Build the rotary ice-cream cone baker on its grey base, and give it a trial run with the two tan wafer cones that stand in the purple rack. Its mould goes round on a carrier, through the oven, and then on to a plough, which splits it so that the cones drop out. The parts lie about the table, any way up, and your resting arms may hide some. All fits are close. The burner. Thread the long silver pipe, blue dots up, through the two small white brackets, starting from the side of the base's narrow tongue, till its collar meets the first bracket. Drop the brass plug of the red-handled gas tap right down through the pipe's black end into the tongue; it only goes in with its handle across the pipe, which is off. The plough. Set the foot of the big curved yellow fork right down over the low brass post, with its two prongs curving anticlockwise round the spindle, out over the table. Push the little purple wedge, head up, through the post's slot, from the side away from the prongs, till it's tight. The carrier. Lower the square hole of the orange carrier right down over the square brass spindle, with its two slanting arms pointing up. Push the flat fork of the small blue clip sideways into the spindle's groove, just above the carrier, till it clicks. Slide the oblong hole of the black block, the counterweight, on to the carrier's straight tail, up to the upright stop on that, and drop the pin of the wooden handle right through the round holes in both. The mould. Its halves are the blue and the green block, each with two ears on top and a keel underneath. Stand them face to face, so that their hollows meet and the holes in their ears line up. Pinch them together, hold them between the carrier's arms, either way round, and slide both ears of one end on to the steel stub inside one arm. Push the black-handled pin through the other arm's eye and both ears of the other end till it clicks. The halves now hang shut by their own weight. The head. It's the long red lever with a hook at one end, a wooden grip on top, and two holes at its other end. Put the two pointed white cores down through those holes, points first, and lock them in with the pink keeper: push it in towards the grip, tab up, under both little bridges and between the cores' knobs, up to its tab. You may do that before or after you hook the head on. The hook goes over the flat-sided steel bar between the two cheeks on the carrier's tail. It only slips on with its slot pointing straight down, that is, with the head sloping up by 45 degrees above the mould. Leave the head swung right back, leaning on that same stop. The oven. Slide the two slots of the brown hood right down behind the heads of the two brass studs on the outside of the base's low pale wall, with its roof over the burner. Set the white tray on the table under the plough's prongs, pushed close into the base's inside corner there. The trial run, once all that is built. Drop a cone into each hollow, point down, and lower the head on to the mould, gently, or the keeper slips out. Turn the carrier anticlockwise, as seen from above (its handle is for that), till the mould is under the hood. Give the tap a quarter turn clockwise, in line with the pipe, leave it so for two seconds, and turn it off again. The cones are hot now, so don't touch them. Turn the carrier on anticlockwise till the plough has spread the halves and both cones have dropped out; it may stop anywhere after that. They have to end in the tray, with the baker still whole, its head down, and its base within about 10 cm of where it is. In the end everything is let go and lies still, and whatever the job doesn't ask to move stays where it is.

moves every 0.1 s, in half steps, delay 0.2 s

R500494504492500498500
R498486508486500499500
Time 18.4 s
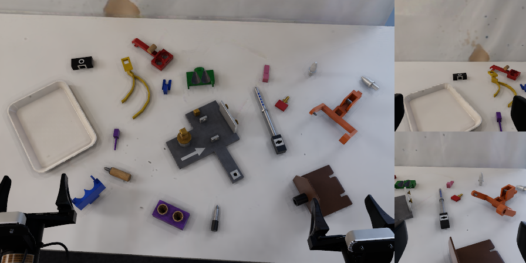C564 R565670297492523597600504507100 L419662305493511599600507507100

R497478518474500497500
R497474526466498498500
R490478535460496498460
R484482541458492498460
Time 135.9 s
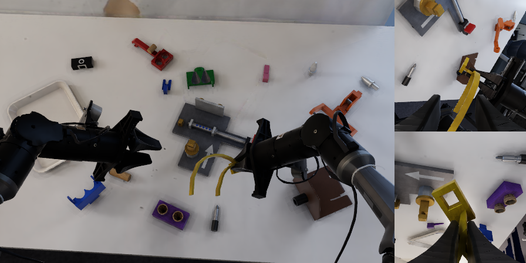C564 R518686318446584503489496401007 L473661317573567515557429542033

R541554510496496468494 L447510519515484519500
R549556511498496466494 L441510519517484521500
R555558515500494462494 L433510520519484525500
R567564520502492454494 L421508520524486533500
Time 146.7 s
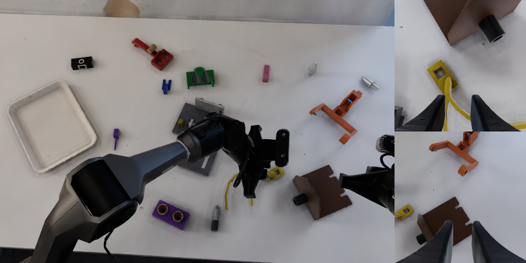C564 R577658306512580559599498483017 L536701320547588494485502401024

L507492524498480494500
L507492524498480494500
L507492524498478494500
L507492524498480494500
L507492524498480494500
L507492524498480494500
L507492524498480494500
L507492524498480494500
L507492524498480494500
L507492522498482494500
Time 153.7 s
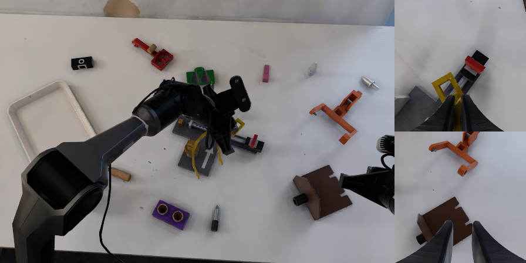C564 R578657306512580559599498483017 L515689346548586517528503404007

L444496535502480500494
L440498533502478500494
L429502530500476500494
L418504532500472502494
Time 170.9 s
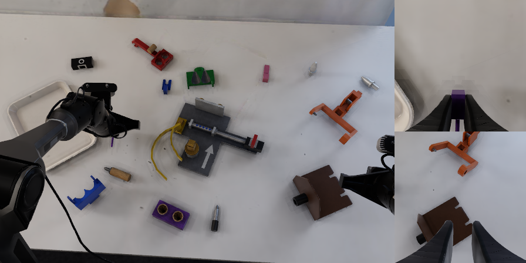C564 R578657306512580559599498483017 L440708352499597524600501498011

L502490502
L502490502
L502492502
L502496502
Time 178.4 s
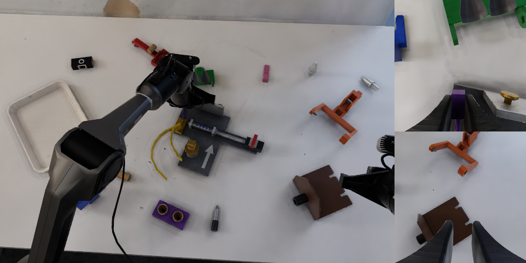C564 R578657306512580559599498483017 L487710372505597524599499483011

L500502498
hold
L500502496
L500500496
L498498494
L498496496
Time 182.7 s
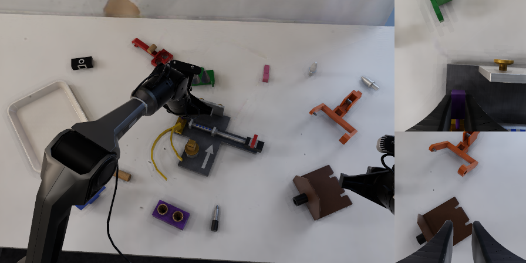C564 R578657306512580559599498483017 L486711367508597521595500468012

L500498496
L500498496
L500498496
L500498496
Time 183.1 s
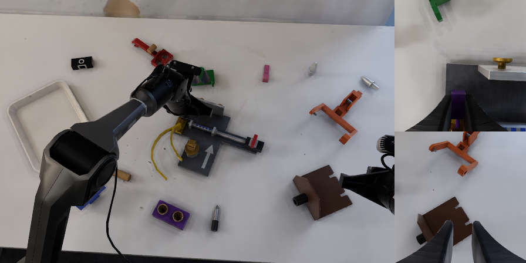C564 R578657306512580559599498483017 L486711366508597522594500466012

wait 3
L498500494
L498500492
L498500494
hold
hold
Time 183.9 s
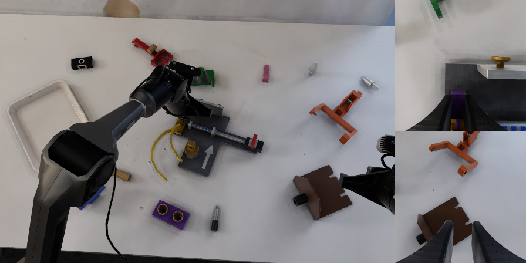C564 R578657306512580559599498483017 L486711366508597522594500466012

hold
R505494522496504502528 L500500500500498500514
R510490544492510506527 L500500500500498498509
R516490567489516511514 L500484500
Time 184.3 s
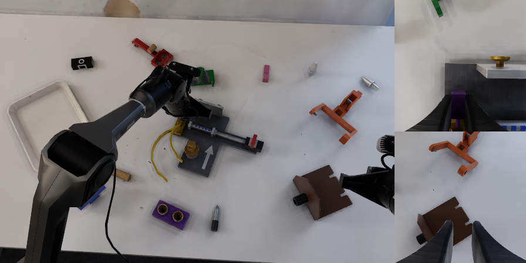C564 R578656306512579560599498483029 L486710365508597521594500466017

R518500577485522513500 L502472502
R520504575485522511500 L504462500
R520512575485522511500 L492452500
R520520577482522509500 L482446501506496496500
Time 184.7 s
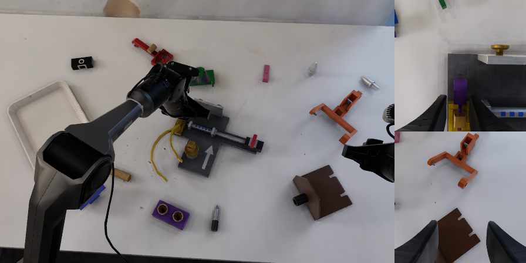C564 R580655319512584553596504473043 L484706363507598520594500466021

R520522581484522509500 L472440503506494496500
R515518553488516505500 L482460507506496496500
R513524551488514505500 L472462507506494496500
R515532557486516505500 L460460504508492496500
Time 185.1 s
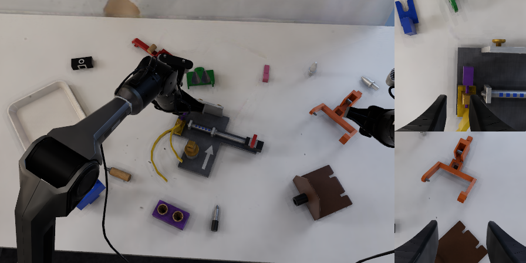C564 R583657332513588546592507461043 L480696362507597522595500468021

R518540571484520505500 L448450505510490495500
R513532547488514503500 L466464508508494496500
R510536546488514503500 L464464506508494496500
R511542552488516503500 L456462500508492496500
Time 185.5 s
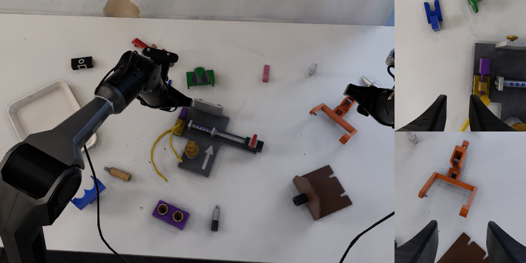C564 R586661342514591539588507452043 L472688362507597525596500472021

R511552563486518505500 L448454497510492495500
R508542544490514503500 L464466504510494495500
R508546540490512503500 L464466500510494495500
R508552544488514501500 L458464494510492495500
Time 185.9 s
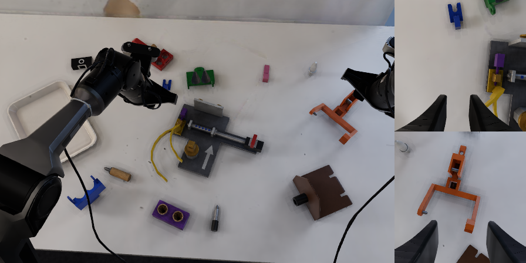C564 R588668351515593534583507445043 L464681360507596529597500475021

R511562555486518501500 L449456491512490495500
R506548536488514501500 L466468500510492495500
R506554532490514501500 L464470498510492495500
R508560536490514501500 L457468490510492497500
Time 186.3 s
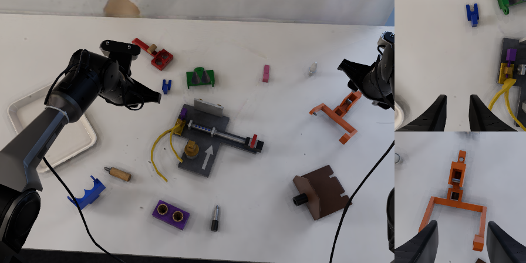C564 R589676359516595528578505437043 L456675357506594532598500480021

R508572544488516501500 L447460483512490497500
R505554528490512501500 L464470492510492495500
R505552520490510499500 L463472488510492497500
R505552520492510498500 L457472478510492497500
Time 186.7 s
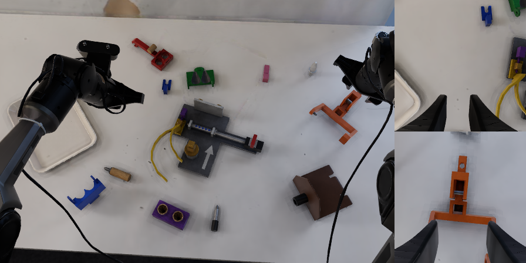C564 R591685366517596522572503431043 L448669353505593536599501484021

R505560524492510498500 L448466473512490497500
R505556516492508498500 L444466467514488497500
R505546510494504498500 L444468463514488497500
R504538508 L446470463514488497500
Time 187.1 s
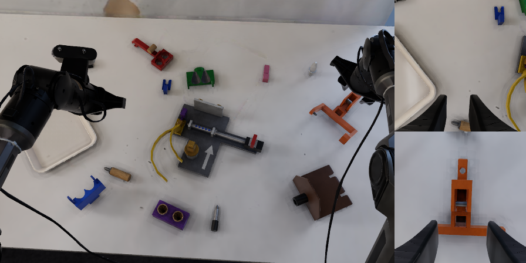C564 R592693369518597518568501427043 L439664346503591541599501489021

R504528508 L448474461516488499500
R504524508 L450476457516488499500
R502522506 L452478454516488499500
R500518504 L453482452516488501500
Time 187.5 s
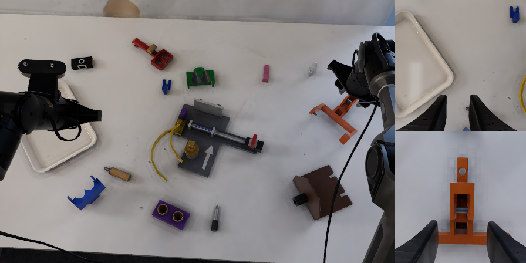C564 R592697370518597517568500427043 L429659336500589546600502496021

R500514500 L458486454516488501500
R500512500 L464490460516488501500
R500510500 L471490474514492501500
R500510498 L477492481512492499500
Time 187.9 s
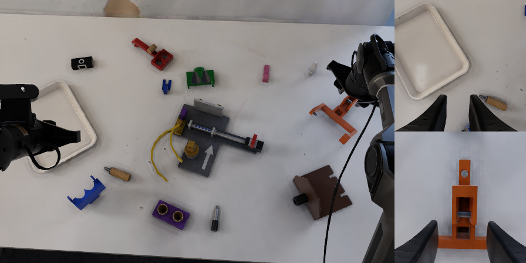C564 R592698370518597517568501427043 L422658325496586551600503503021

R500508498 L481494487512494499500
R500508498 L487496491510494499500
R500508500 L490494495510496499500
R500510498 L490494501510496499500
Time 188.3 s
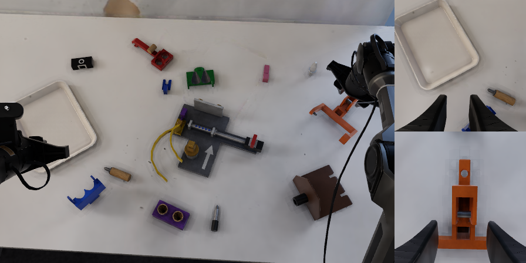C564 R592699370518597517568500427043 L418658319493584553600504507021

R500508498 L490494503510496499500
R500510498 L492494502508496500500
R500508498 L494492506508496500500
R500508498 L496492508508498500500
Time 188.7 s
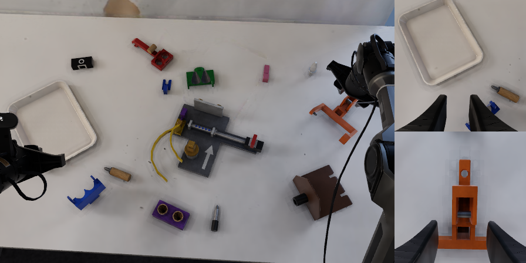C564 R592699370518597517568500427043 L416658315492583555599504509021

R500508498 L494494506508498500500
R500510498 L495496510508498500500
R500508498 L499494514506498500500
R500508498 L499492518506498500500
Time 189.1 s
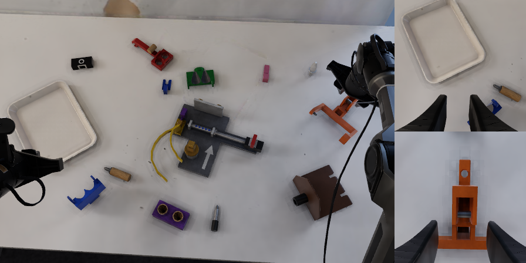C564 R592699370518597517568500427043 L416658314491583556599504510021

R500510498 L499490518508498500500
R500508498 L499490518508498500500
R500508498 L499490518506498500500
R500510498 L499490520506500500500
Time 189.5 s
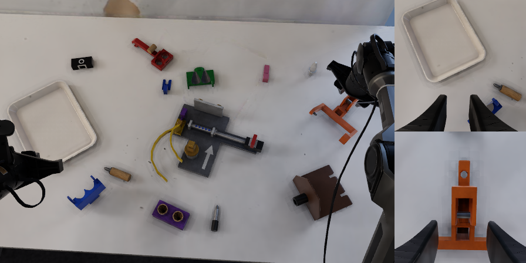C564 R593699370518597517568500427043 L416658313491583556599504511021

R498508498 L499490520506500500500
R498508498 L499490520506500500500
R498508498 L497490518506500500500
R500508498 L497490518506500500500
R500508498 L499490520506500500500
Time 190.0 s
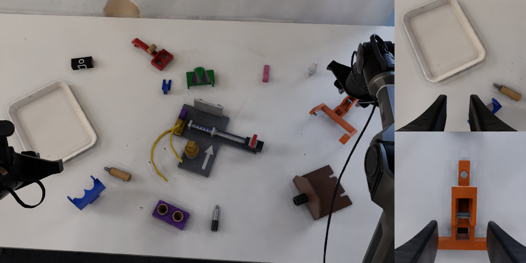C564 R593699370518597517568500427043 L416658313491583556599504510021

R500508498 L501490520506498500500
R500508498 L501490520506498500500
R500506498 L499490520506498500500
R500506498 L497490518506498500500
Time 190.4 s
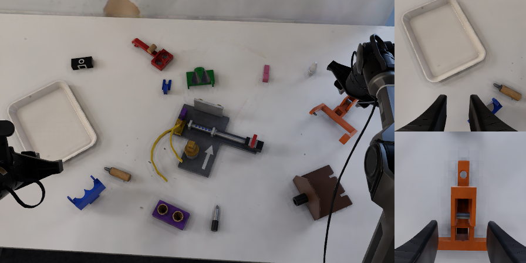C564 R593699370519597517568500427043 L416658313491583556599504511021

R500506498 L497490518506500500500
R502524502 L497490520506500502500
R506540506 L497490518506500502500
R508550508 L497490518506498500500
R508552508 L499490520506498500500
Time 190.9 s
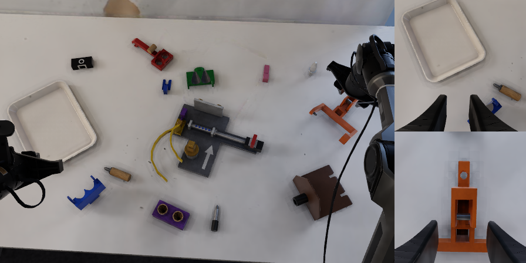C564 R593701371519597517568500427043 L416658313491583556599504511021

R508544506 L497490520506498500500
R510534503 L497490518506498500500
R510522501 L499490518506500500500
R510516499 L497490518506500502500
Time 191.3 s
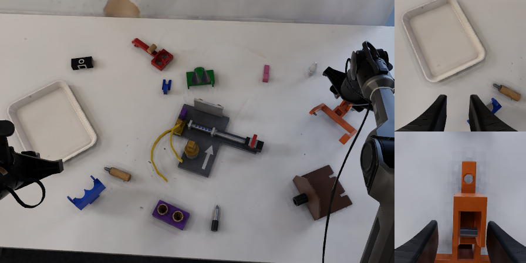C564 R593708372519597517569499427043 L416658313491583556599504511021

R508510498500502500460 L497490520506500502500
R508508498500500500460 L497490520506498500500
R506506498500500500472 L497490518506498500500
R506506498500500500475 L497490518506500502500
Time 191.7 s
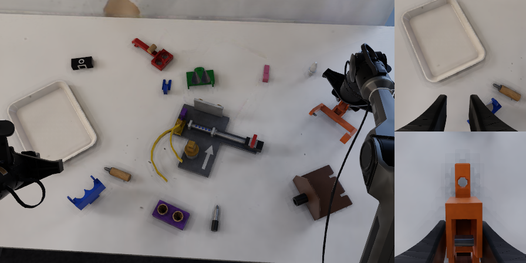C564 R594710373519597517569500427026 L416658313491583556599504511021

R506506496500502500475 L497490518506500502500
R506506496500502500475 L497490518506500502500
R506482496 L497490520506500500500
R506458496 L497490520506500500500
R506450496 L497490518506500502500
R506442496 L499490520506498500500
R504450500 L499490520506498500500
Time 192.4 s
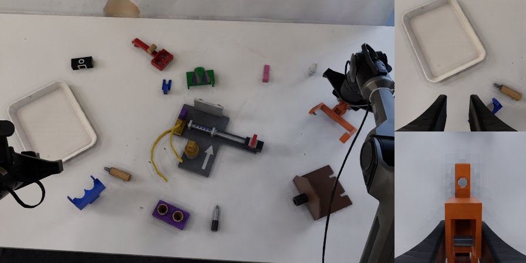C564 R594708372519597516568499427026 L416658313491583556599504510021

R504464502 L499490520506498500500
R502474502 L499490520506500500500
R502478500 L499490520506500500500
R502478500 L499490518506500500500
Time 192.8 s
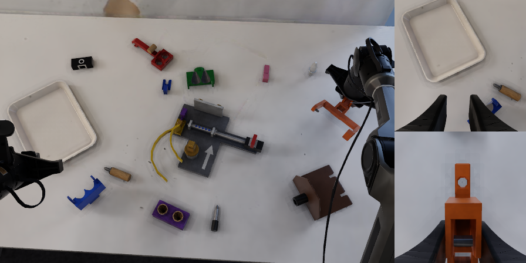C564 R594705372519597516568498427026 L416658313491583556599504511021

R502478500 L497490518506498500500
R502478500 L497490520506498500500
R502478500 L499490520506498500500
R502478500 L499490518506500502500
R502478500 L497490518506498500500
R502482502 L499490520506500500500
R502488502 L497490520506500500500
R502494502 L497490518506500502500
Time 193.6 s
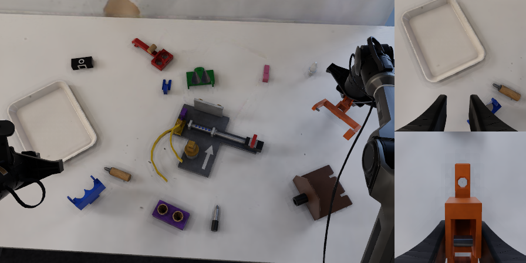C564 R594703372519597517568499427026 L416658313491583556599504511021

L497490518506498502500
L499490520506498500500
L499490520506498500500
L499490520506500500500
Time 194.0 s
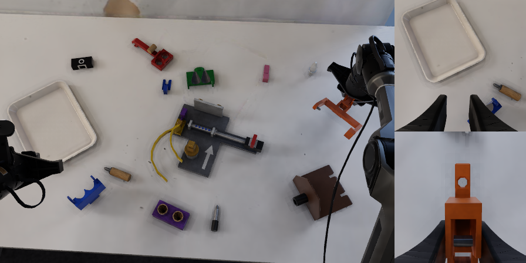C564 R594702372519597517568499427026 L416658313491583556599504511021

L499490520506500500500
L499490518506500500500
R478496495 L497490518506498500500
R456492492502502502490 L497490518506498500500
R431488486502506502490 L499490520506500500500
R413488483502506504490 L497490520506500502500
